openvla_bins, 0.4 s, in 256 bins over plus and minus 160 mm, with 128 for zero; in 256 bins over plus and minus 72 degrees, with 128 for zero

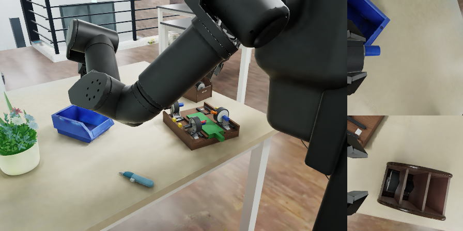R 165 -177 1209, -31 77 56, 55 -33 76, 55. L -269 -74 1014, -9 45 89, 99 -8 14, 50. Camera 551, 0 -88 -47

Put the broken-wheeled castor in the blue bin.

115 125 144 127 142 128 134 96 140 116 127 118 123 23
